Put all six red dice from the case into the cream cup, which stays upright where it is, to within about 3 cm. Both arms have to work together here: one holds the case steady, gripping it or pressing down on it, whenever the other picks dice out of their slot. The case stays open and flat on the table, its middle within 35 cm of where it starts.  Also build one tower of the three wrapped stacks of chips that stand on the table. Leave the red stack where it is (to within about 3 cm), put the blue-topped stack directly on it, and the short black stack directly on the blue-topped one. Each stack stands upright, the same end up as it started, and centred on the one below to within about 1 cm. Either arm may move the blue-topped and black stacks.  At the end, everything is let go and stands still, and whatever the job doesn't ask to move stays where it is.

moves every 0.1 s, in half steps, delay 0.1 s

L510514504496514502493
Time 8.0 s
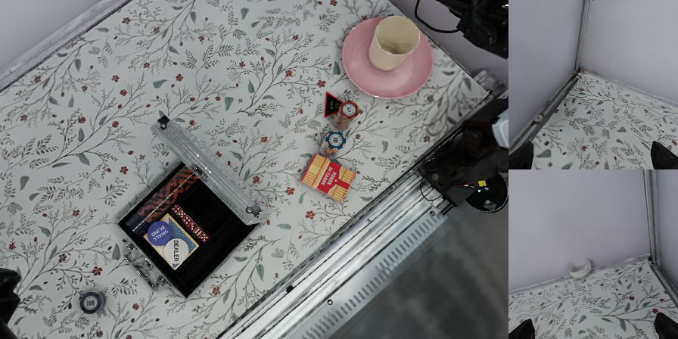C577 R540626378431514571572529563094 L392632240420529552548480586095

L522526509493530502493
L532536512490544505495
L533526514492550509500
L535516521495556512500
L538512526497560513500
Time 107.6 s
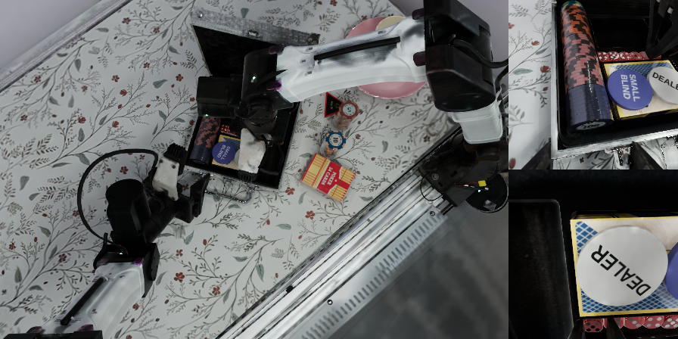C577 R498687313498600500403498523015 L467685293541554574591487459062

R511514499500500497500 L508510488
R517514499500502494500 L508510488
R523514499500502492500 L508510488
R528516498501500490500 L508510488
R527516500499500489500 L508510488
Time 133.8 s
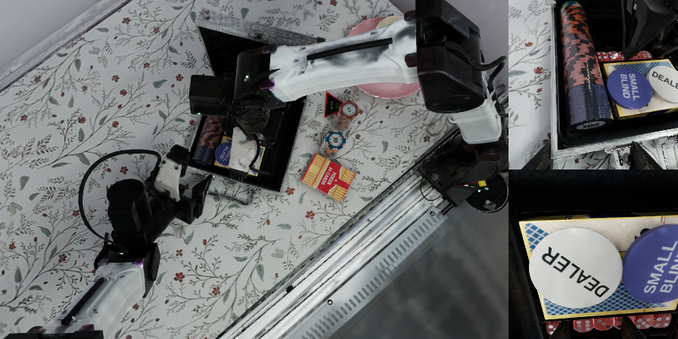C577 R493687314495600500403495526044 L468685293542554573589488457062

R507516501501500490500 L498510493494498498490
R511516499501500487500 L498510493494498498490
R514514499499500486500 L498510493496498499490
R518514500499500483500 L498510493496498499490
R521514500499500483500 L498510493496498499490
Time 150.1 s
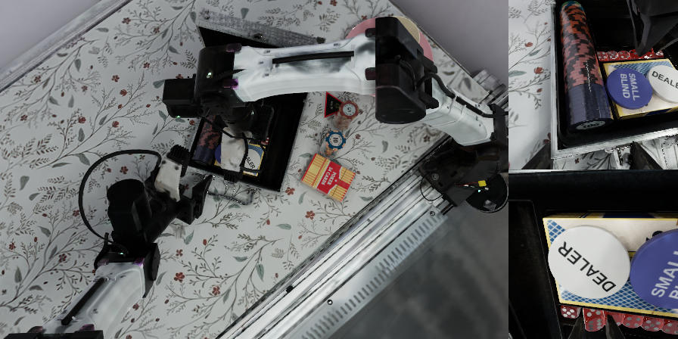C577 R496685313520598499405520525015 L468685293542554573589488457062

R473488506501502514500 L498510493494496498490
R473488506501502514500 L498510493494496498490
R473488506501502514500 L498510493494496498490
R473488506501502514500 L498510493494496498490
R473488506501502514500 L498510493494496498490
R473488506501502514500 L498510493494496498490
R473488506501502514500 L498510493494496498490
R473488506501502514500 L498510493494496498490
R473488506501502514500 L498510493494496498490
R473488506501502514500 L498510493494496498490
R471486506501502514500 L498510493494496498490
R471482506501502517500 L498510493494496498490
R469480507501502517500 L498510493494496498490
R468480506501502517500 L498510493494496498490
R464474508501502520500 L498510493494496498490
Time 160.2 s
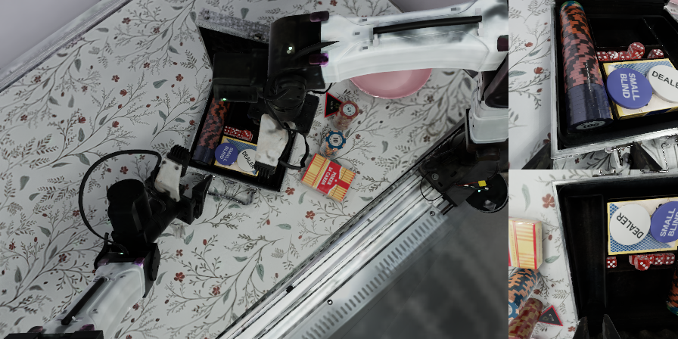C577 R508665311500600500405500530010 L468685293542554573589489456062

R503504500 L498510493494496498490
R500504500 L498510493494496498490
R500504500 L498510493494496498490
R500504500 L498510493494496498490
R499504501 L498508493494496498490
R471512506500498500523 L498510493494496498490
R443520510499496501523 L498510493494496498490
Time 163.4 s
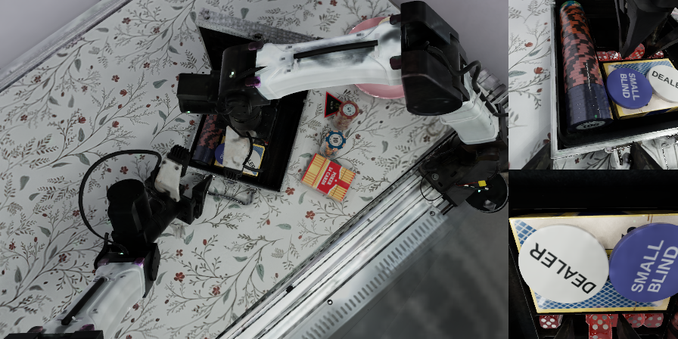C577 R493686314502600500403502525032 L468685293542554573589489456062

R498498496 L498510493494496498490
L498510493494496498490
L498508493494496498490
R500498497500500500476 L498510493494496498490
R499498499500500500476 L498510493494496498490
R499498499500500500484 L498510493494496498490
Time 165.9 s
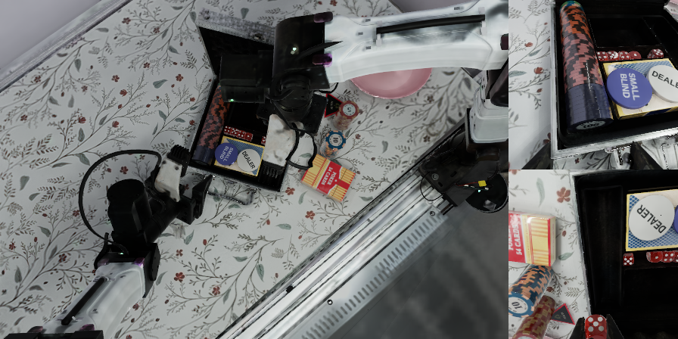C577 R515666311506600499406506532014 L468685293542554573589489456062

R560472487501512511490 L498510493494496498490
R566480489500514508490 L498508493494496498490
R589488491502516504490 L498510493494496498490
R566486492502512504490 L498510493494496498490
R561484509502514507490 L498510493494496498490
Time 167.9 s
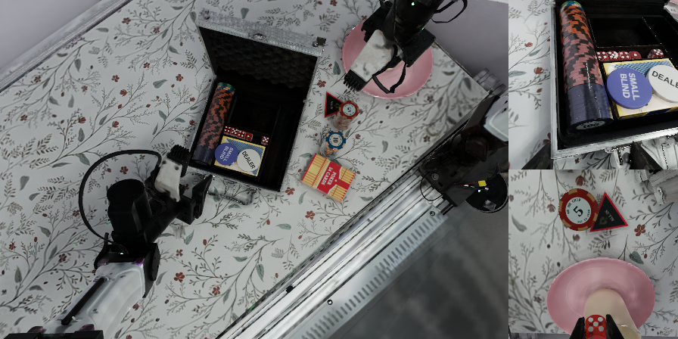C577 R556660342499600499428500570014 L468685293542554573589489456062

R540504554501506496490 L498510493494496498490
R545502564501510496490 L498510493494496498490
R539498561501510499490 L498510493494496498490
R529494552503504500490 L498510493494496498490
R522494544506502500490 L498510493494496498490
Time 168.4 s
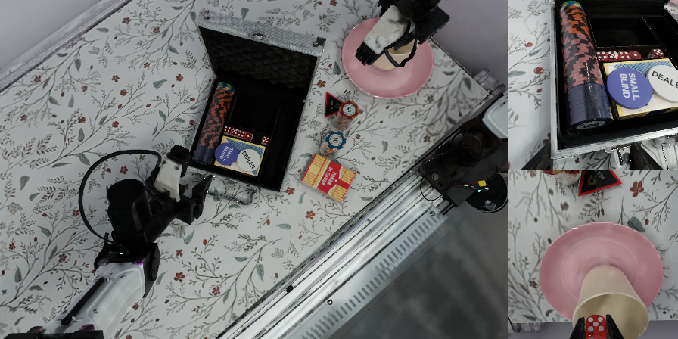C577 R563661352500600497435503576014 L468685293542554573589489456062

R519496539504502498490 L498510493494496498490
R519496533 L498508493494496498490
R515494532504502498490 L498510493494496498490
R514494526 L498510493494496498490
R513494525506502500490 L498508493494496498490
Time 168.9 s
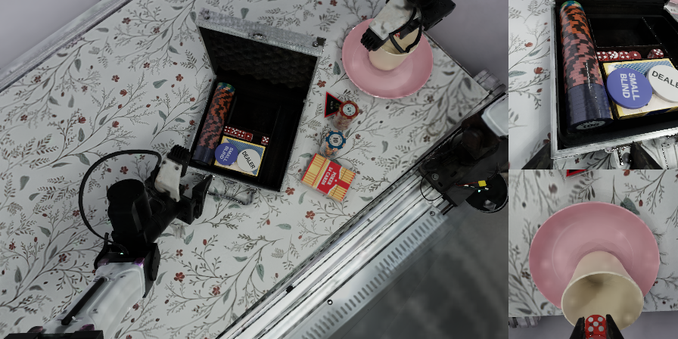C577 R566661357500600497437503578014 L468685293542554573589489456062

R514496523 L498510493494496498490
R514496526504502498490 L498510493494496498490
R511496523 L498508493494496498490
R508496518 L498510493494496498490
R506496511 L498510493494496498490
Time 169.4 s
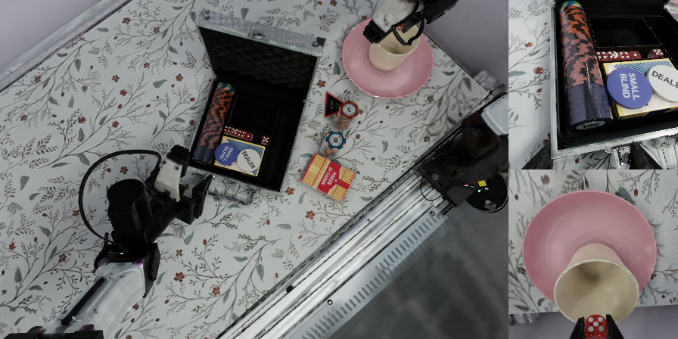C577 R567661360500600497439503579014 L468685293542554573589489456062

R505494510 L498510493494496498490
R505494510 L498510493494496498490
R505494510 L498508493494496498490
R506496508 L498510493494496498490
R506496505 L498510493494496498490
R504498504 L498510493494496498490
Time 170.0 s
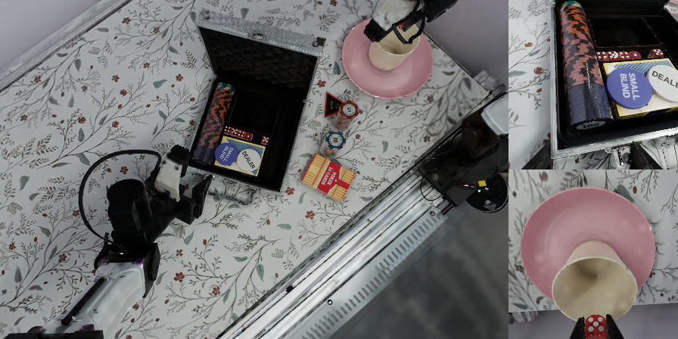C577 R568661361501600497438502579014 L468685293542554573589489456062

R502498504 L498510493494496498490
R500498503 L498508493494496498490
L498510493494496498490
L498510493494496498490
L498510493494496498490
R501514501 L498510493494496498490
R504530501503502503490 L498510493494496498490
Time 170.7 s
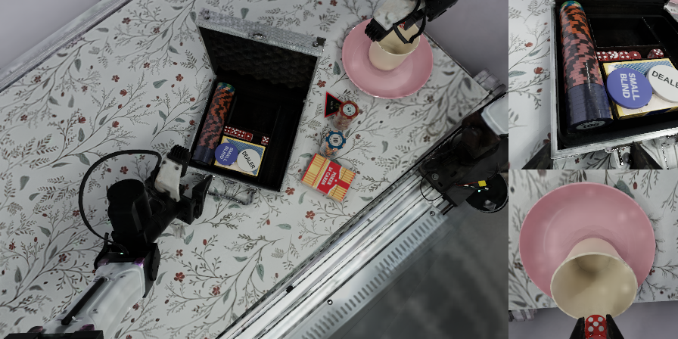C577 R568660362501600498438502578014 L468685293542554573589489456062

R506554500 L498510493494496498490
R507576493 L498510493494496498490
R505562491 L498510493494496498490
R501558496 L498510493494496498490
R499556499 L498510493494496498490
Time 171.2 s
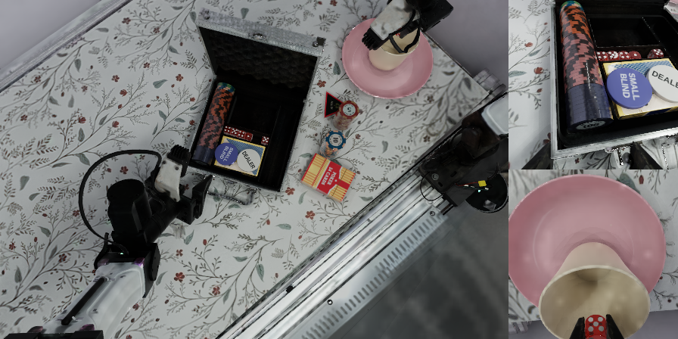C577 R569668362500600500439500579014 L468685293542554573589489456062

R502562494 L498510493494496498490
R504554490 L498510493494496498490
R504550490494500498490 L498510493494496498490
R504546490494500498490 L498510493494496498490
R506546487493500496490 L498510493494496498490
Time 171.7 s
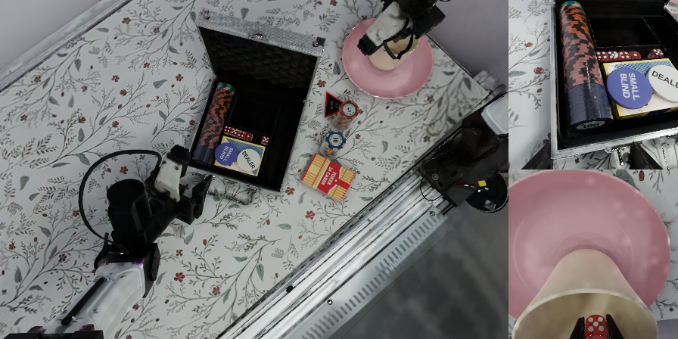C577 R568674363498600503439497579014 L468685293542554573589489456062

R508546485493500496490 L498510493494496498490
R509544484493500496490 L498510493494496498490
R509542484493500496490 L498510493494496498490
R509542484491500495490 L498510493494496498490
R509536484491500495490 L498510493494496498490
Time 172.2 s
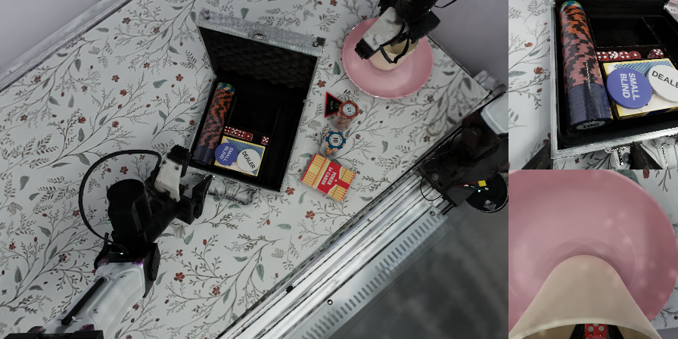C577 R568678364498600503439497579014 L468685293542554573589489456062

R510532482491500495490 L498510493494496498490
R510526480491500495514 L498510493494496498490
R510524480491500495509 L498510493494496498490
R511524478491500495508 L498510493494496498490
R511524478491500495500 L498510493494496498490
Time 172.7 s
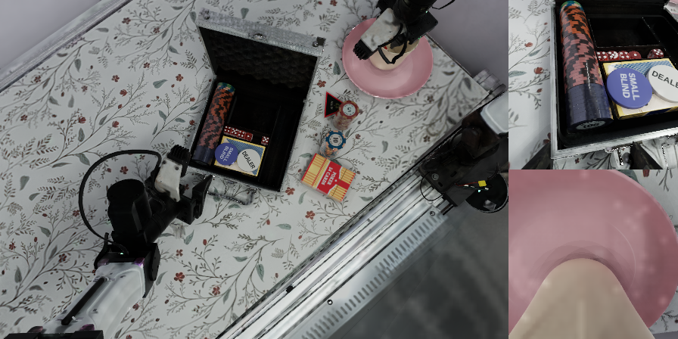C577 R567679364498600503439496579024 L468685293542554573589489456062

R512522481491500495500 L498510493494496498490
R505514488494500498500 L498508493494496498490
R501504496 L498510493494496498490
L498510493494496498490
L498510493494496498490
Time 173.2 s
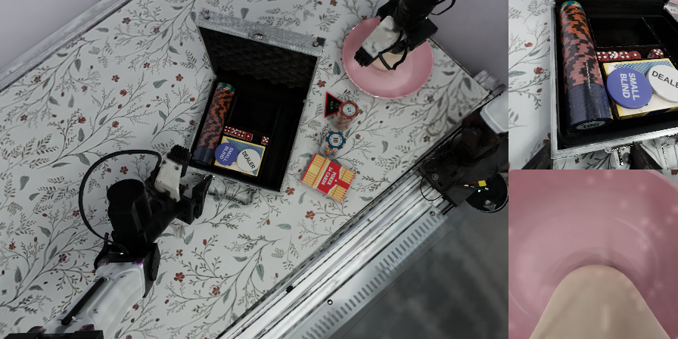C577 R569682362501600499439501579023 L468685293542554573589489456062

L498508493494496498490
L498510493494496498490
L498508493494496498490
L498510493494496498490
L498510493494496498490
L498510493494496498490
L498510493494496498490
L498508493494496498490
L498510493494496498490
L498508493494496498490
L498510493494496498490
R499470499 L498510493494496498490
R499440499 L498510493494496498490
R499394499 L498508493494496498490
R495356503 L498510493494496498490
R483372477501494501500 L498508493494496498490
R478406440496488499500 L498510493494496498490
R477444415491484495500 L498510493494496498490
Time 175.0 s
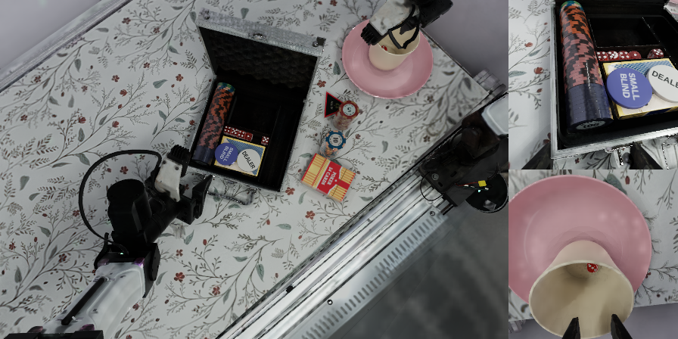C577 R567664363498600503438497578023 L468685293542554573589489456062

R465466407491482495500 L498510493494496498490
R461476414496486499500 L498510493494496498490
R457482416500486500500 L498510493494496498490
R469490438500494500500 L498510493494496498490
R473498434497494497500 L498510493494496498490
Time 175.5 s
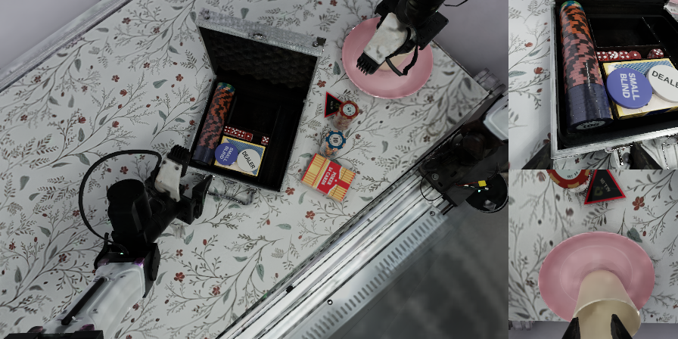C577 R559659347499600501426499567023 L468685293542554573589489456062

R472502432497494497500 L498510493494496498490
R466502418497490497500 L498510493494496498490
R473500434499492499500 L498510493494496498490
R474498436499494499500 L498508493494496498490
R471498434499494499500 L498508493494496498490
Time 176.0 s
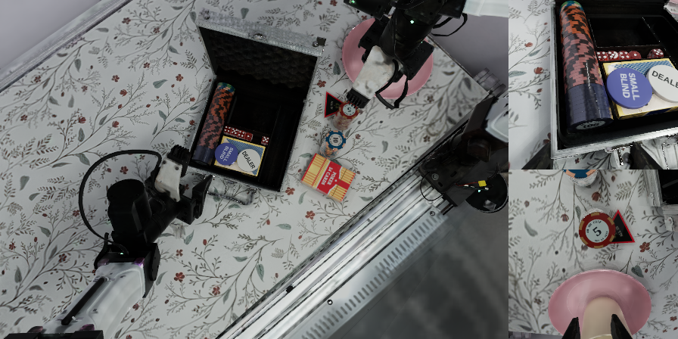C577 R553659334500600500420500559023 L468685293542554573589489456062

R463500421500490497500 L498510493494496498490
R471500437500492497500 L498510493494496498490
R467500441500494497500 L498510493494496498490
R461500441500494497500 L498508493494496498490
R449500428500490500500 L498510493494496498490
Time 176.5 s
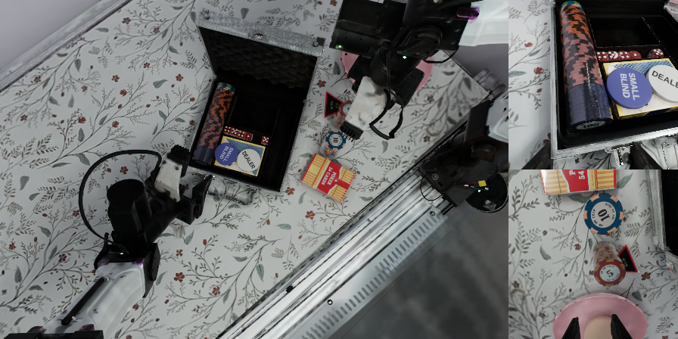C577 R548660321501600500414501552023 L468685293542554573589489456062

R453494445501492501500 L498508493494496498490
R438494458502494504500 L498510493494496498490
R421498465500492506500 L498510493494496498490
R404502457500486506500 L498510493494496498490
R423502463502488507500 L498510493494496498490
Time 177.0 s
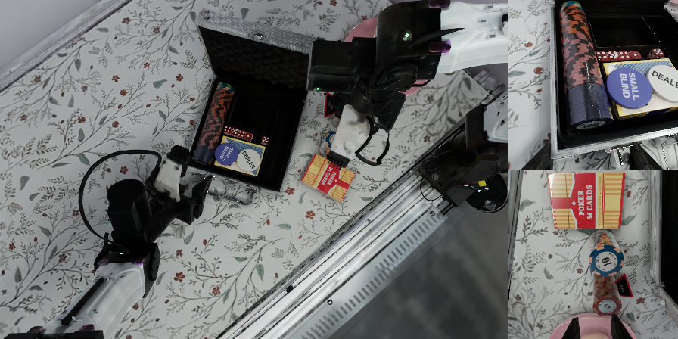C577 R540661311503600499410503543023 L468685293542554573589489456062

R420504482500490508500 L498508493494496498490
R413504498500490508500 L498510493494496498490
R393508503500488508500 L498510493494496498490
R412508502502488507500 L498508493494496498490
R415512505502486507500 L498510493494496498490
